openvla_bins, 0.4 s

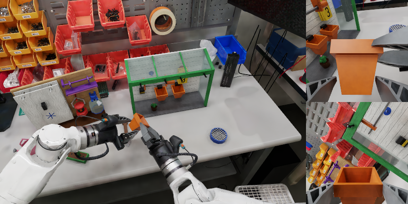R -31 97 786, -51 -72 47, 43 26 87, 55. L -78 95 801, 75 -9 66, 50 73 -47, 45. Camera 774, -3 -69 -73

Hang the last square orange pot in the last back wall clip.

128 128 128 128 128 128 42 100 124 109 126 126 122 156
